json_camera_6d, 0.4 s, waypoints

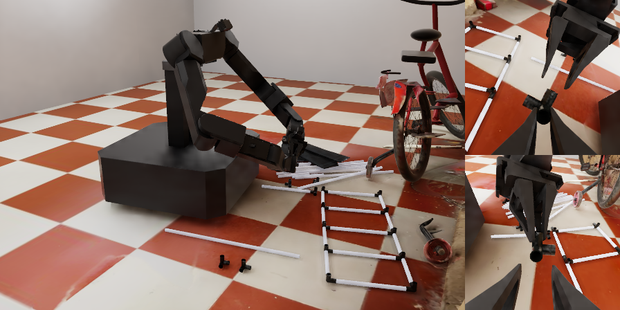R 233 37 1729, 40 6 92, 91 12 -40, 33. L 256 18 1785, -15 73 -66, -97 -24 -4, 14. Base. Camera 878, 0 -94 -34
{"right": {"position": [0.233, 0.037, 1.729], "rotation": [0.131, -0.991, 0.005, 0.908, 0.118, -0.402], "gripper": 0.033}, "left": {"position": [0.256, 0.018, 1.785], "rotation": [0.184, -0.637, -0.749, -0.971, -0.237, -0.037], "gripper": 0.014}, "base": [0.000, 0.000, 0.000]}

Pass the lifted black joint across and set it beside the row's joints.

{"right": {"position": [0.244, 0.028, 1.753], "rotation": [0.125, -0.992, -0.008, 0.915, 0.118, -0.387], "gripper": 0.034}, "left": {"position": [0.256, 0.018, 1.784], "rotation": [0.184, -0.637, -0.749, -0.971, -0.237, -0.037], "gripper": 0.000}, "base": [0.000, 0.000, 0.000]}
